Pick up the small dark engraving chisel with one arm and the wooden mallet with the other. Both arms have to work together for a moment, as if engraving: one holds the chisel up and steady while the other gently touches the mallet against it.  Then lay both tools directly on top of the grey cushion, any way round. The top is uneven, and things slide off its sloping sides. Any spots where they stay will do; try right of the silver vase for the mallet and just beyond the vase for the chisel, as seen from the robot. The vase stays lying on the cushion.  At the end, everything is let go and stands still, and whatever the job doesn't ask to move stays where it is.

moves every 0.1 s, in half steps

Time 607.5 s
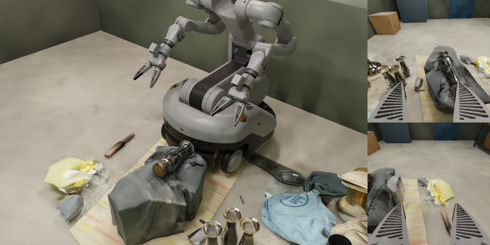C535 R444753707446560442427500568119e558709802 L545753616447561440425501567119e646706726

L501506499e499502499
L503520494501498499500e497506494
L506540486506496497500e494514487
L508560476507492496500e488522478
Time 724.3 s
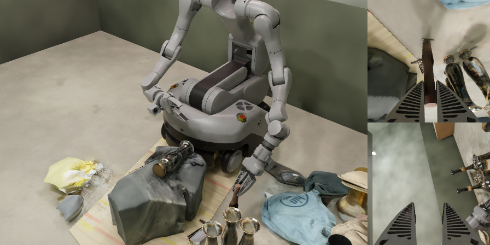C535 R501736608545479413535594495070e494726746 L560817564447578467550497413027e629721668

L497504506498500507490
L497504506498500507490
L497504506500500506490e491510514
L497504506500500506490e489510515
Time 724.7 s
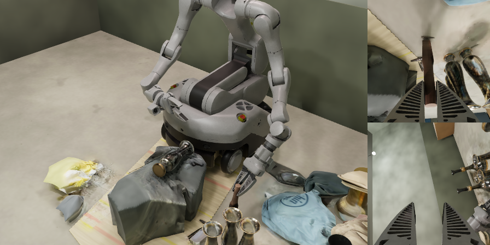C535 R501736608545479413535594495070e494726746 L560817564444575465550498413027e629722670

L493504507498500507490
L495504507498500507490
L495504507498500507490
L497504506
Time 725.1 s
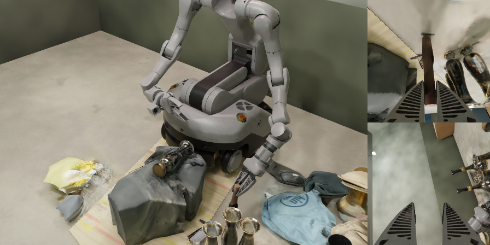C535 R501736608545479413535594495070e494726746 L559817563441572464550497413027e628723671

L498504507
L501504507
L501504507
L501504507
L501504507
L501504507
L501504507
L501504507
L500504506
L500504506
L501504507
L501504507
L501500507
L501494507
L500492506498494504490
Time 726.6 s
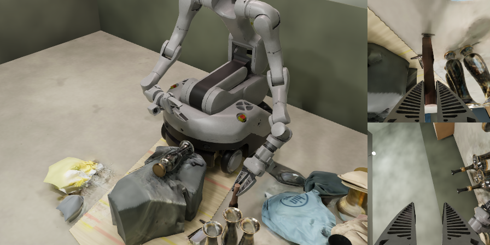C535 R501736608545479413535594495070e494726746 L559816564441572463551497414026e628723673

L500490503495488507490
L497494503492484510490
L494496503491484511490e473522554
L494498505491486511490e466522552
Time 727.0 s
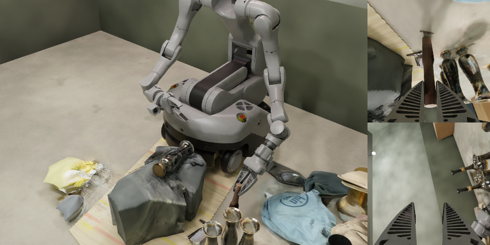C535 R501736608545479413535594495070e494726746 L560816564442567453560496420026e625726681

L488500505492486510490
L489498499494492505490
L496500501
hold
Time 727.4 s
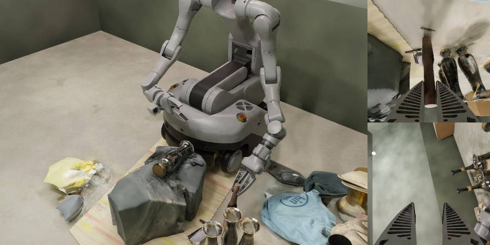C535 R501736608545479413535594495070e494726746 L559817564443564449564495423026e622728685

Le491504505
Le490504504
L494494500
L496494498
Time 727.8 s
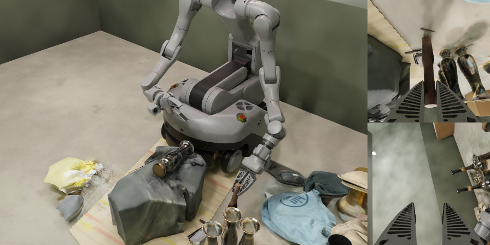C535 R501736608545479413535594495070e494726746 L559817564443564449564495423026e621728686

L497496500
hold
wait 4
L503500500
L507500502
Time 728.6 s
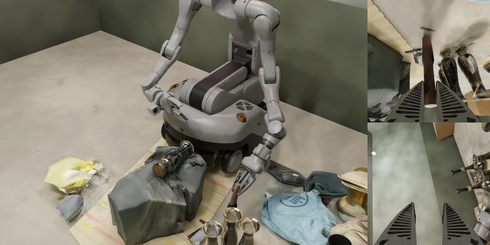C535 R501736608545479413535594495070e494726746 L559816564443564448564495423026e621728686

L510502505
L514504509
L515506511
L515506511
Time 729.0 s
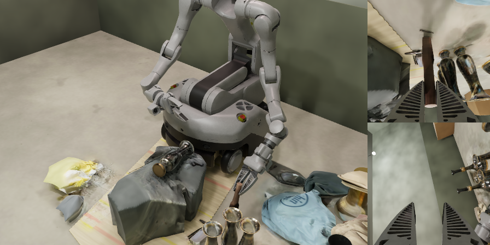C535 R501736608545479413535594495070e494726746 L562817565443564448564494423026e622728687

L515506513
L515506513
L515508513e498502513
L516508515e497502511
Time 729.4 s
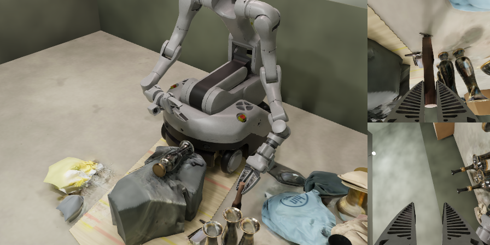C535 R501736608545479413535594495070e494726746 L565817567443563448564495423026e623728689

L512508516
L515508516
L518508516
L519506515
